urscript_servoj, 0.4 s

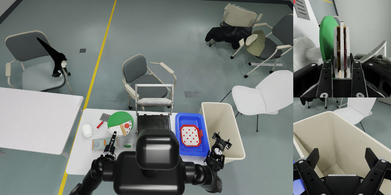R joints -2 -16 105 62 40 -6 11, 374 -610 151, 72 -54 -44, -60 -80 -1, 87. L joints 26 19 -64 -97 -102 -20 20, 317 281 175, 98 -8 -18, 15 -27 95, 29. Camera -135 25 1423, 55 2 -84, 7 -100 2
servoj([-0.0412, -0.2768, 1.8258, 1.0794, 0.6900, -0.1077, 0.2007]) # right
rq_move(2) # right
servoj([0.4484, 0.3278, -1.1206, -1.6908, -1.7774, -0.3422, 0.3429]) # left
rq_move(169) # left

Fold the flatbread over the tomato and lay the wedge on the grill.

rq_move(0) # right
servoj([0.4212, 0.5645, -1.1644, -1.7702, -1.7366, -0.2117, 0.2287]) # left
rq_move(255) # left
